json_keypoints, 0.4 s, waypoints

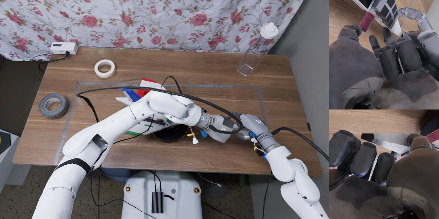R 458 -271 158, 20 51 -84, -96 29 -5, 22, tips -37 -152 231, -36 -185 234, -13 -144 135, 8 -147 132, 28 -154 129. L 420 -212 168, 48 -17 -86, -20 -98 8, 20, tips -58 150 223, -58 179 224, -25 147 126, -5 154 128, 13 161 121. Camera 149 4 947, 43 0 -90, 2 -100 1
{"right": {"points": [434.3, -331.9, 258.5, 477.9, -276.9, 158.9, 437.6, -264.8, 156.8], "thumb": [-36.8, -152.1, 231.1], "index": [-35.8, -185.4, 234.2], "middle": [-13.0, -144.2, 134.9], "ring": [7.9, -146.9, 131.7], "little": [28.5, -154.0, 128.9]}, "left": {"points": [362.3, -192.4, 271.5, 416.5, -231.9, 170.0, 424.4, -192.9, 167.0], "thumb": [-57.9, 150.4, 223.5], "index": [-57.6, 178.6, 223.8], "middle": [-24.8, 147.1, 125.9], "ring": [-5.4, 153.7, 128.3], "little": [12.7, 160.8, 120.6]}}

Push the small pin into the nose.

{"right": {"points": [432.1, -342.0, 246.5, 467.5, -274.3, 153.4, 448.1, -268.4, 152.5], "index": [-35.5, -184.6, 234.0]}, "left": {"points": [352.1, -188.3, 292.2, 406.2, -229.7, 191.1, 414.9, -188.0, 187.7], "thumb": [-57.6, 151.0, 223.3], "index": [-57.5, 178.3, 223.8]}}
